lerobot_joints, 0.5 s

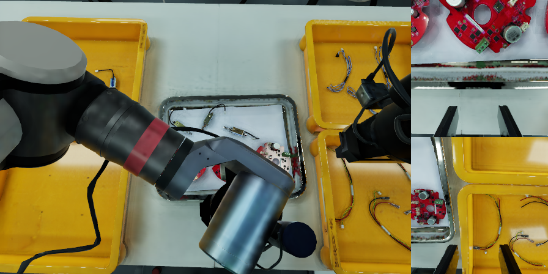R joints -31 -74 34 -128 -59 80 -35, 238 -271 138, -1 0 -100, 4 -100 0, 47. L joints -82 16 -98 -106 50 77 -32, 124 -38 54, 0 0 -100, 5 -100 0, 47. Camera 125 11 589, 29 1 -96, 2 -100 -1
{"right_j1.pos": -31.4, "right_j2.pos": -73.5, "right_j3.pos": 34.2, "right_j4.pos": -127.9, "right_j5.pos": -59.0, "right_j6.pos": 80.2, "right_j7.pos": -34.9, "right_grip.pos": 99, "left_j1.pos": -82.1, "left_j2.pos": 16.0, "left_j3.pos": -98.2, "left_j4.pos": -106.1, "left_j5.pos": 50.4, "left_j6.pos": 77.1, "left_j7.pos": -32.3, "left_grip.pos": 97}

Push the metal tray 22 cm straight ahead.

{"right_j1.pos": -31.4, "right_j2.pos": -73.5, "right_j3.pos": 34.2, "right_j4.pos": -127.9, "right_j5.pos": -59.0, "right_j6.pos": 80.2, "right_j7.pos": -34.9, "right_grip.pos": 99, "left_j1.pos": -78.6, "left_j2.pos": 16.2, "left_j3.pos": -97.2, "left_j4.pos": -99.8, "left_j5.pos": 48.7, "left_j6.pos": 74.8, "left_j7.pos": -26.3, "left_grip.pos": 100}
